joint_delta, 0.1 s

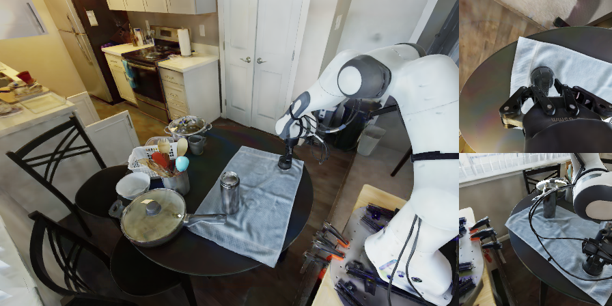R joints -20 42 -9 -113 16 154 -71, 516 -302 73, 0 0 -100, -50 86 1, 49. Camera 196 554 824, 51 -58 -63, -76 -65 -2

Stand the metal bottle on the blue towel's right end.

R501498499501499498501501
